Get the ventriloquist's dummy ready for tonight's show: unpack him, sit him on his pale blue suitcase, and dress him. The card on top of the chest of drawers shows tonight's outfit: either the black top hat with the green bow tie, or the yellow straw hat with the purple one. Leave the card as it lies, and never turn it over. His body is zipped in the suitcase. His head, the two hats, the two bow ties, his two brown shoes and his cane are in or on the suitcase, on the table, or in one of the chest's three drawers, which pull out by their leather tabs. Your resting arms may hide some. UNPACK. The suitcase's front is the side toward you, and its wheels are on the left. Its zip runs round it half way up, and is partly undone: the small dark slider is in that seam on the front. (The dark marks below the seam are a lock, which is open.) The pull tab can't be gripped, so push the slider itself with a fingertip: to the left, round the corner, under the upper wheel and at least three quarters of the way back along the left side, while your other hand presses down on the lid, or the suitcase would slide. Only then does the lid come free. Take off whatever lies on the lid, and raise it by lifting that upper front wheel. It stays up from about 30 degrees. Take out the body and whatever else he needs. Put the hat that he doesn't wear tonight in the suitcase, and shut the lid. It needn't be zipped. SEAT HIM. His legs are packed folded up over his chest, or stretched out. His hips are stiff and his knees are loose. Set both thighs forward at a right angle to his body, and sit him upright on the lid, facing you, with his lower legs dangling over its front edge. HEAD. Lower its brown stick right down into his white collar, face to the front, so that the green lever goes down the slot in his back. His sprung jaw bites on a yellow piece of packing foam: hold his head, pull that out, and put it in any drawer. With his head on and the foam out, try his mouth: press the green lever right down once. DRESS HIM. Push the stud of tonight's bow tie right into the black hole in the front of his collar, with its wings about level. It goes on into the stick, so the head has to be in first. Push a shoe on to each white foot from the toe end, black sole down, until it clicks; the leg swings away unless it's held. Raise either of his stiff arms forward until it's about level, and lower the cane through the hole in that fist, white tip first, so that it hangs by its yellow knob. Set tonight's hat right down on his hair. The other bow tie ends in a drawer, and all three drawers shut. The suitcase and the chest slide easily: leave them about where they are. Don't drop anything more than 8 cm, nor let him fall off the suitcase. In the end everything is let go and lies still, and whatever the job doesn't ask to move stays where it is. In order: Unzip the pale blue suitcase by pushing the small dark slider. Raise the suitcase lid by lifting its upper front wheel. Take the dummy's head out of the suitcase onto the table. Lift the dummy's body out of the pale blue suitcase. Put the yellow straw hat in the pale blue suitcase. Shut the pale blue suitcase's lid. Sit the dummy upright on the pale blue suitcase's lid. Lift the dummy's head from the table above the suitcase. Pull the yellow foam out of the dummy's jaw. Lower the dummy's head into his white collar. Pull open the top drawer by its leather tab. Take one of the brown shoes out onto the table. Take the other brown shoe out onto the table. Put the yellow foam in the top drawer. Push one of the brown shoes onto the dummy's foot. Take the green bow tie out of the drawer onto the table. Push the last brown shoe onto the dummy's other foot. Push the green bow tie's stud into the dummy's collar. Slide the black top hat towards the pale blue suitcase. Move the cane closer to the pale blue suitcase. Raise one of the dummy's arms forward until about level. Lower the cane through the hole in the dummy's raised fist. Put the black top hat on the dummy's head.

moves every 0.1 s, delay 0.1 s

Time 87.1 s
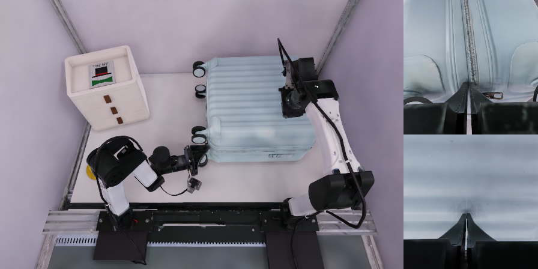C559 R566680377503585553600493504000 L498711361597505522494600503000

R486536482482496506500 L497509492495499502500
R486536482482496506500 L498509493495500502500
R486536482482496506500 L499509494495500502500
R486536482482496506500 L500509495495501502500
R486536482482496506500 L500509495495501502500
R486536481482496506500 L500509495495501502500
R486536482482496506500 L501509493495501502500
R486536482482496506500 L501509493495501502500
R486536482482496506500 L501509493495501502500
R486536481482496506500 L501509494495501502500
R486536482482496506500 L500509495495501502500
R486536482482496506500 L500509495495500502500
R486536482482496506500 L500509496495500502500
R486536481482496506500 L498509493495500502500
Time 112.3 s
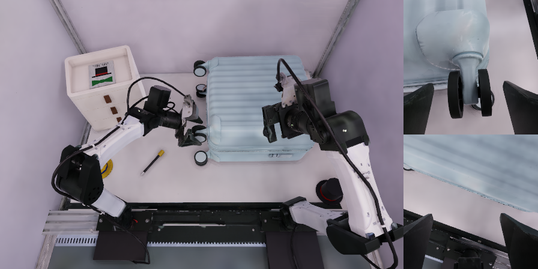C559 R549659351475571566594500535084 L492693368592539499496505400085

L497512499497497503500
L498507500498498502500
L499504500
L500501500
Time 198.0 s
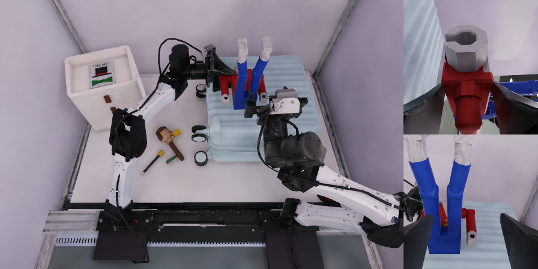C559 R545621360501469595599487495084 L521659402600500499500400497056

R508567482469473478500 L499489495515499500490
R500586475461474483500 L498485494519500500490
R496593468458478489500 L498480493523499500490
R500590459458481496500 L498475491527499499490
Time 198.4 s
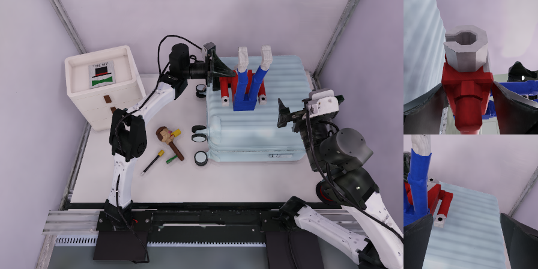C559 R555630353484487598596475513084 L521660402600501499501401486056

R503580449460486502500 L497472489530499499490
R504572443462490507500 L497469487532499499490
R498565438463491510500 L497465484534499499490
R498563437464494512500 L497461481536500499490
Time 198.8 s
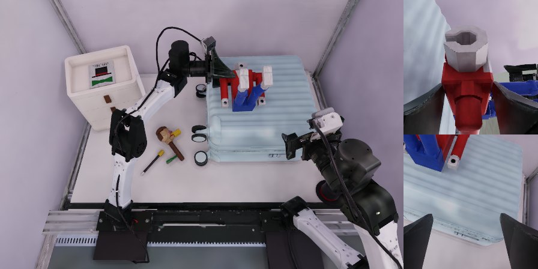C559 R559651337472523593594484531084 L521659403600502500502408460056

R498547455472497509500 L497461478537500498490
R496532472481498506500 L498464477537500498490
R494518488489498504500 L498470478536500498490
R494510496494498503500 L497477479536500499490
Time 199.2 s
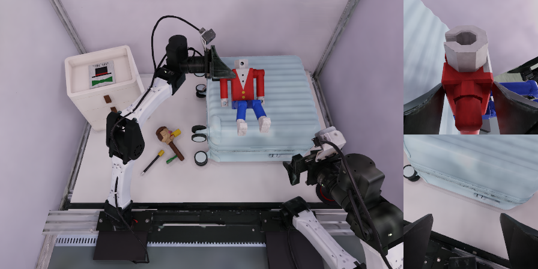C559 R560661326470539587594496534084 L521653400600500500500423436056

R495505500496499502500 L497483481534499500490
R496503501497500502500 L497490483533499500490
R497502502 L498494484532498501490
R497501503 L499495484533498501490
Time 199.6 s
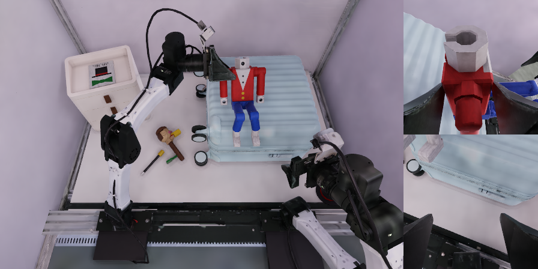C559 R559662325468541585593499535084 L520648396600499499499450413056

R498501503 L499496483534498500490
R499501503 L498496483535499500490
R499501503 L497498482536499499490
R500500502 L497498483538499499490
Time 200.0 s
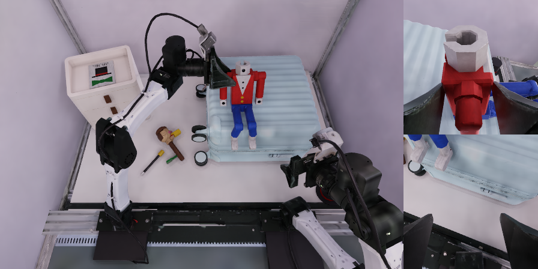C559 R558662325468542585593500535084 L520650393600501499499474403056

L497496486530499498490
L499490490523499497490
L499487494517499497490
L499487496513499497490
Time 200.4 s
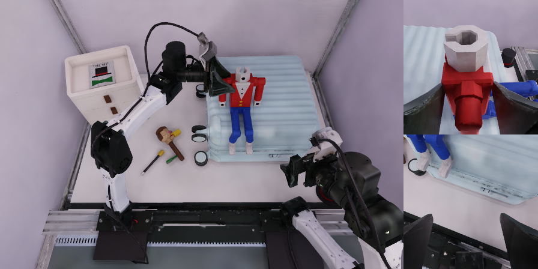C559 R558662325468542585594500535084 L520652391600502499499490401056

L498488494511499497490
L498488494510500497490
L499488493509500497490
L500488495507500497490
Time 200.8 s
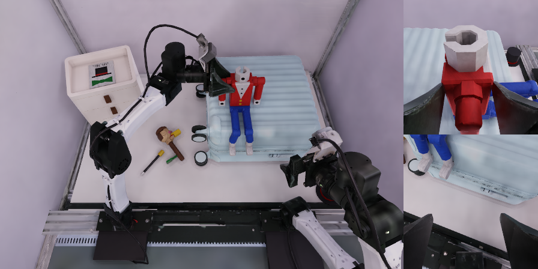C559 R558662325468542585594500535084 L519652390600502500500494400056

L500491497505500498490
L500497499
L500502502
L500505503
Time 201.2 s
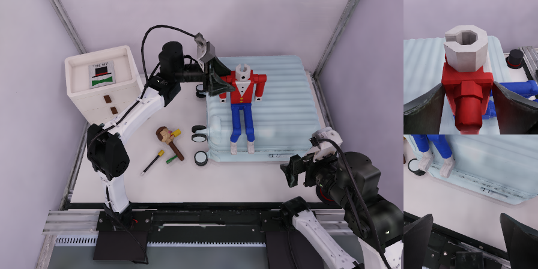C559 R558662325468542585594500535084 L519648389600499499499501400056

L500505503
L500505502
L500505502
L500505502
L500504502
L500503501
L500503501
L500503501
L500503501
L500503501
L500503501
L500503501
L500503501
L500503501
L500502501
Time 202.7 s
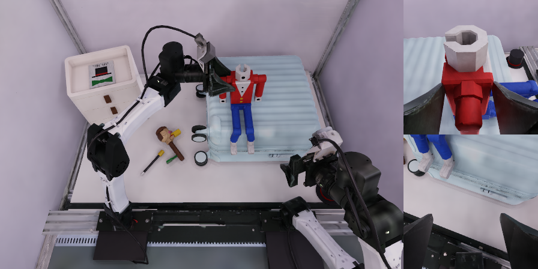C559 R558662325468542585594500535084 L519648389600499500500501400056

L500502501
hold
L501504501
L501506501
L501509501
L501511501
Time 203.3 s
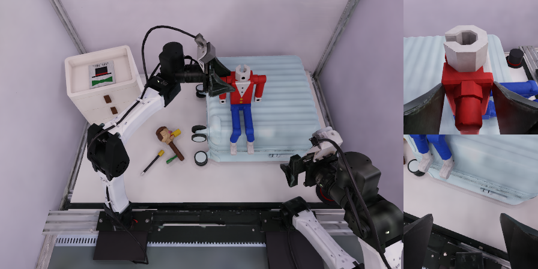C559 R558662325468542585594500535084 L519650389600500500500500400056

L501510501
L501504501
L501501501503501498490
L501503501503501498490
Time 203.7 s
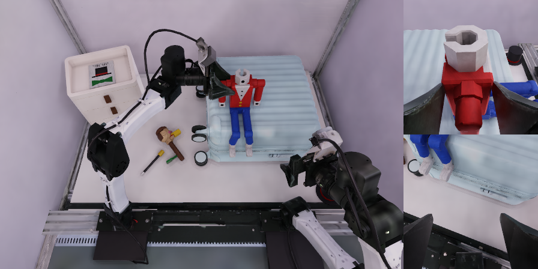C559 R558662325468542585594500535084 L519653389600501500500498400056

L500506501503500498490
L501507500
L500509500
L500512500
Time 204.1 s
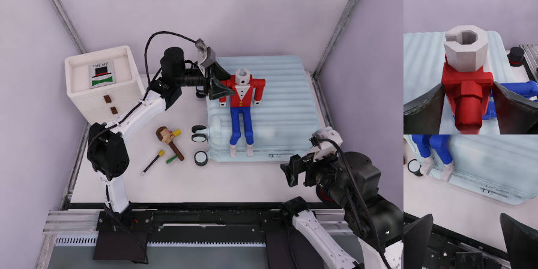C559 R558662325468542585594500535084 L519653389600499500500500400056

L500515501
L500515501
L500518501
L500521501
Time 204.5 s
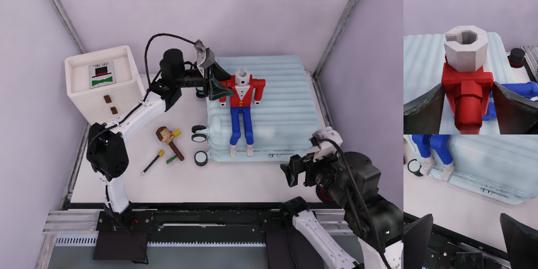C559 R558662325468542585594500535084 L519653389600497500500501400056

L500524501
L501525502498500503490
L501525503498500504490
L501525503497500504490
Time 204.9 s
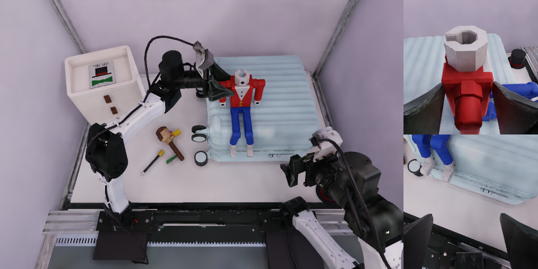C559 R558662325468542585594500535084 L519653388600496500500503400056

L501525504497500504490
L501525503497500504490
L501525503497500504490
L501525503497500504490
L500500500500500500490
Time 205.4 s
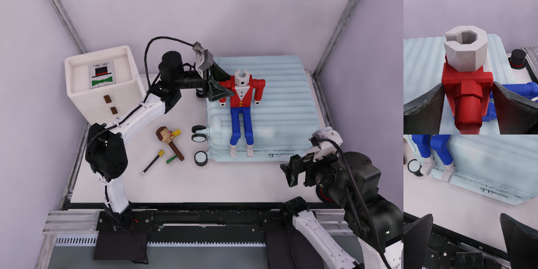C559 R558662325468542585594500535084 L519653388600495500500504400056

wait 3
L500502501498500503490
L500502501495500505490
L500502501495500505490
L500502500496500505490
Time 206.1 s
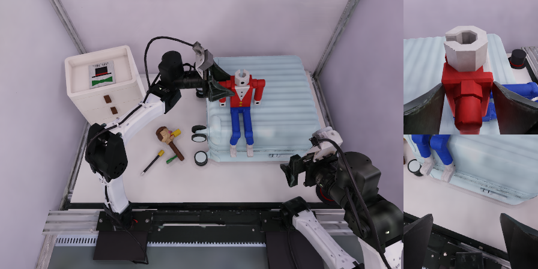C559 R558662325468542585594500535084 L519653388600496500500503400056

L501502499497501503490
L501502499497501503490
L500502499498501502490
L500501499498501502490
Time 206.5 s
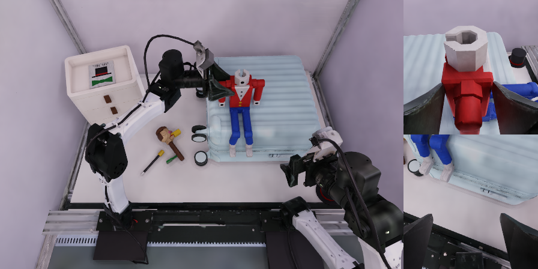C559 R558662325468542585594500535084 L519653388600498501501502400056

L500501499498501502490
hold
hold
hold
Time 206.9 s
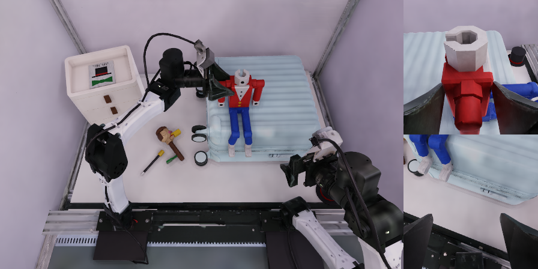C559 R558662325468542585594500535084 L519653389600499501501501400056

hold
hold
L501501500500501499490
L500500500501500498490
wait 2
L500501500501500499531
L500500500501500499531
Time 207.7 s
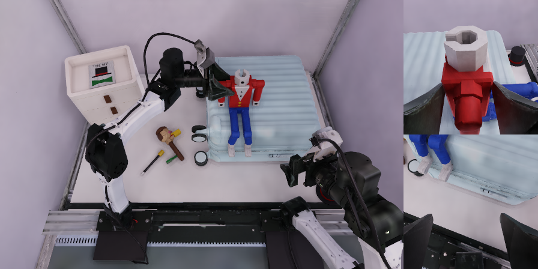C559 R558662325468542585594500535084 L519653388600499501501501400056

L500501501501499499529
L500504501
L500506501497499501500
L499504501497499501500
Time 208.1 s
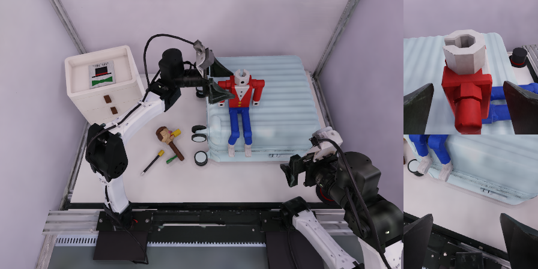C559 R558662325468542585594500535084 L519652388600497500500504400085

L499502500
L499502501
L500502500
hold
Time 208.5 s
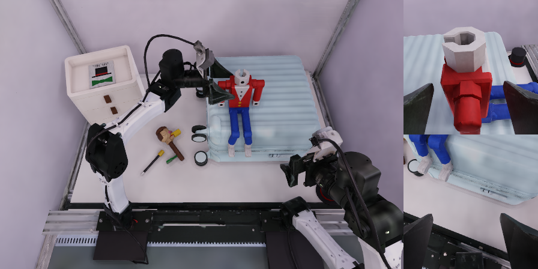C559 R558662325468542585594500535084 L519653388600497500500503400085

hold
L493501500
L486501500
L474501500
L462496498
L456491497499499500500
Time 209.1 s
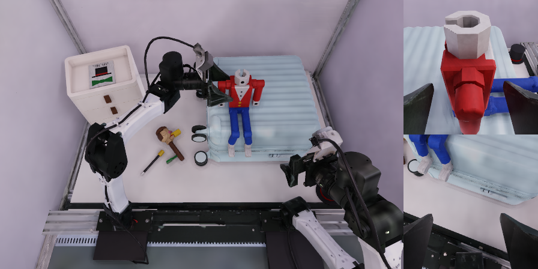C559 R558662325468542585594500535084 L516658389600500501501498400085

L458490494498499500500
L467499495489496503500
L474513496480494506500
L478525499472491509500
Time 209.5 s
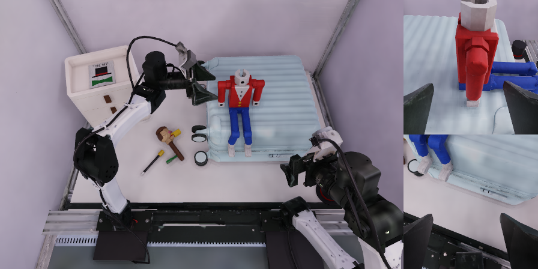C559 R558662325468542585594500535084 L504657391600501507507493400085

L478533501467488510500
L477535502465485511461
L476535501465483511461
L476533500465482511473
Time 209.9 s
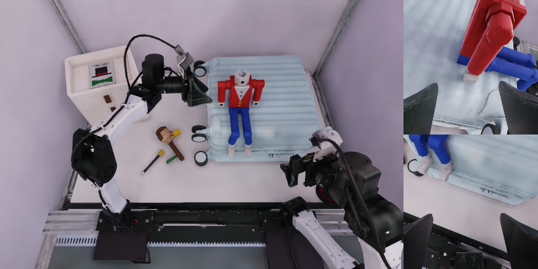C559 R558662325468542585594500535084 L498669393597517516522461411048

L476533499466482512500
L476533498466481512500
L476534497467481512500
L477534497467480513500
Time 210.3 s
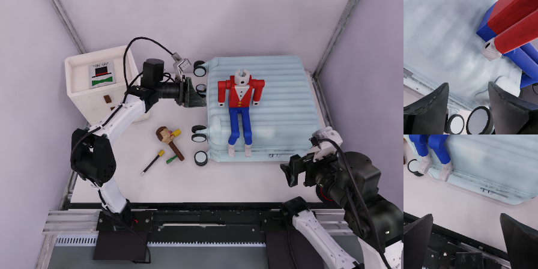C559 R558662325468542585594500535084 L492680393590536524542439433047

L478535497468480513500
L479536497468479514500
L480537499468479515500
L480536499468479516500
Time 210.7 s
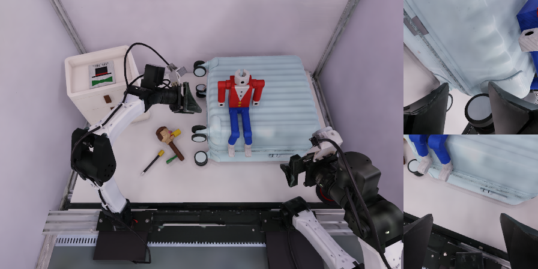C559 R558662325468542585594500535084 L486692390579556526562430465047

L480533499470478516500
L480529497472478517500
L480527495473478519500
L480526494474478520500
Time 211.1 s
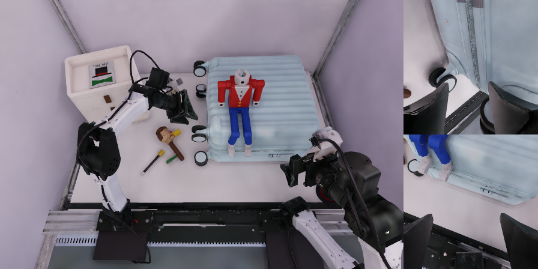C559 R558662325468542585594500535084 L481702389564574521576435495047

L480527492474479522500
L478528488475479523500
L478527486475479525500
L479526483477480526500
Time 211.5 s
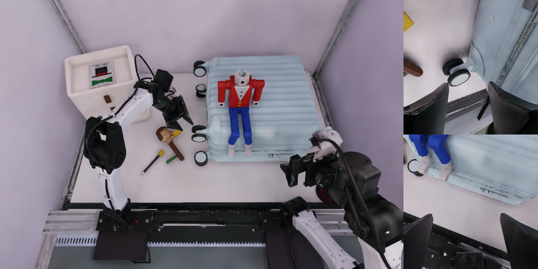C559 R558662325468542585594500535084 L474712387543589512585455527047

L479525482478481528500
L478525482479481530500
L476524482480482532500
L474523482482482534500
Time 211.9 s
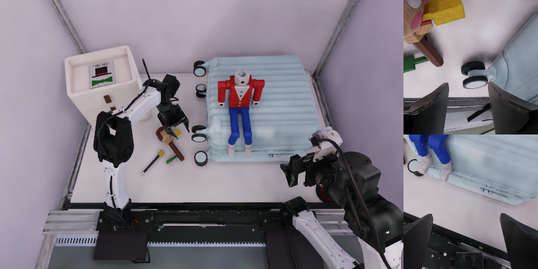C559 R558662325468542585594500535084 L468722383515599496585489552047

L472522480483483535500
L478512484488488527500
L484503488492493518500
L490495493496497510500
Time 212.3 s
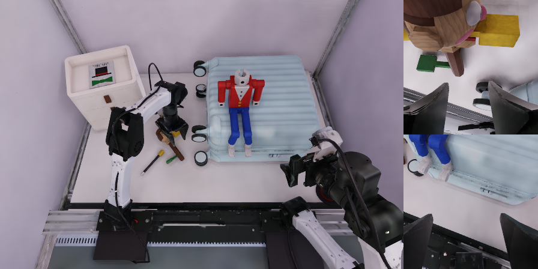C559 R558662325468542585594500535084 L463730379491598483576518562047

L494492496498499506500
L497493497499500504500
L497493497499501503500
L498495497
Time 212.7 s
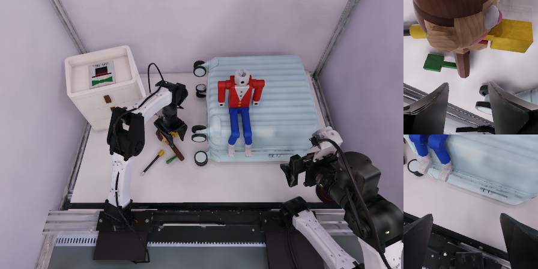C559 R558662325468542585594500535084 L462729379488598483575520564047

L499497497
L500498497
hold
hold
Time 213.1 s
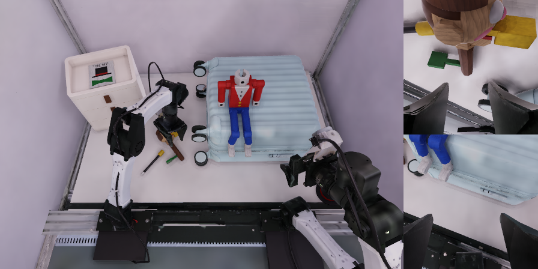C559 R558662325468542585594500535084 L461728378486597482575522563047

hold
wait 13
L499502500502500498500
L498504499503501496500
L495508496507502491500
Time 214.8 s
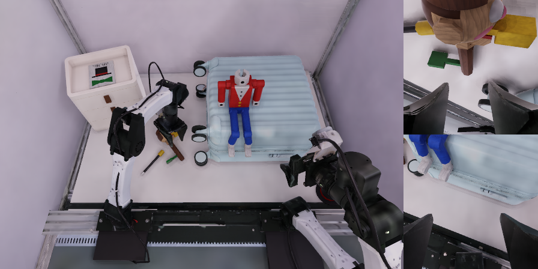C559 R558662325468542585594500535084 L461728379486597482575522563047

L492508492510503487500
L494505494512504484500
L497503502514503484500
L501508508512502487500
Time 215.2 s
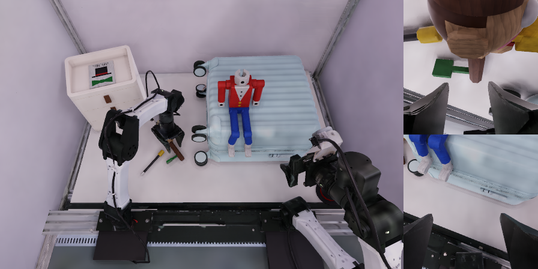C559 R558662325468542585594500535084 L459732374495599489578511561047

L503513506507502491500
L504513505505501494500
L502507503503501495500
L500508500502500496500
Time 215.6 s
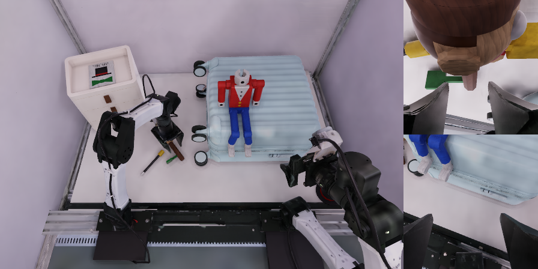C559 R558662325468542585594500535084 L460736376500600494580504560047

L499509497
L498510496
L498510496
L499510497
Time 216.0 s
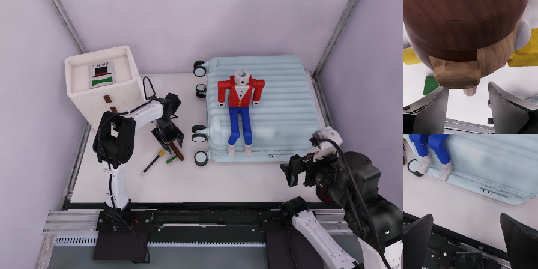C559 R558662325468542585594500535084 L460738376500600495580503560047

L499508497
L498506496
L498505495
L497505494
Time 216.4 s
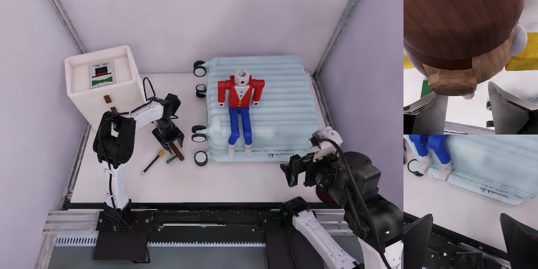C559 R558662325468542585594500535084 L460739376501600497580501560047

L497505494
L497505494
L497504495
L498502498
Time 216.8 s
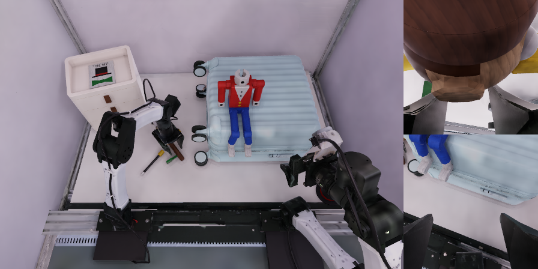C559 R558662325468542585594500535084 L459740375501600495580502560047

hold
hold
L501498501
hold
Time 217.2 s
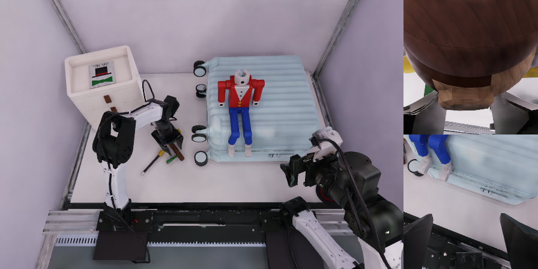C559 R558662325468542585594500535084 L459741375502600495580501560047

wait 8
L501499501
L501499501
hold
hold
hold
L500499501500500500460
L500499501500500500460
L500499501500500500467
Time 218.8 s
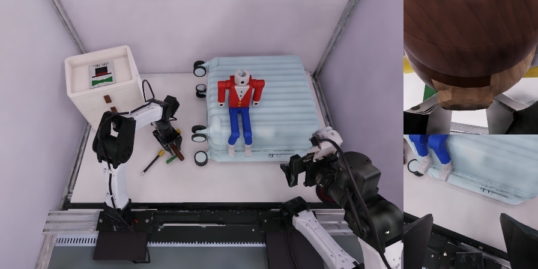C559 R558662325468542585594500535084 L460741375503600495580501560020

L500499501500500501481
L500499500500500501481
L499499500500500501481
hold
L499499501
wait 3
L499499501
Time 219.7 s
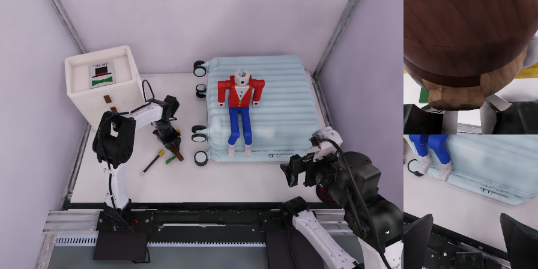C559 R558662325468542585594500535084 L459740375503600495580501560020

L499499502
hold
hold
hold
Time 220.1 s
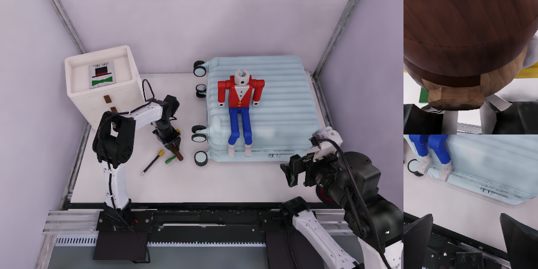C559 R558662325468542585594500535084 L459740375502600495580501560020

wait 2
R499492500501500501500 L501493501
R497484500501499502500 L501486501
R490465501500498506465 L503466499502501499490
R484448501499496510465 L503449495503501498490
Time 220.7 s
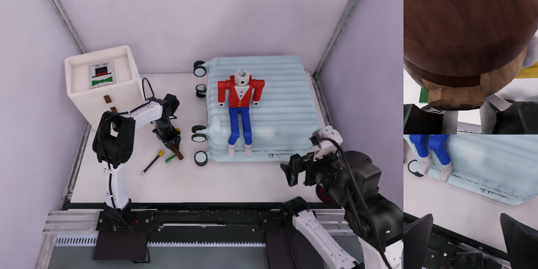C559 R558659326467541585593501536075 L460738376502600495580501560020

R475442503496493515475 L504432488506503496490
R468447505492491518500 L507421483508504495490
R462456508487489520500 L511420476509506493490
R461460512484489522500 L514424471509508493490
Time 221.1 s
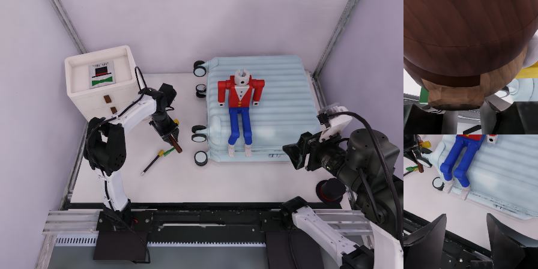C559 R549640329454538580589514544050 L461716375507600505581492558020

R458472521482488521500 L518430467509511492490
R450481523482481521500 L522433466511513491490
R454492507487479516500 L531435467513516488490
R473490498494487511500 L538436469516518486490
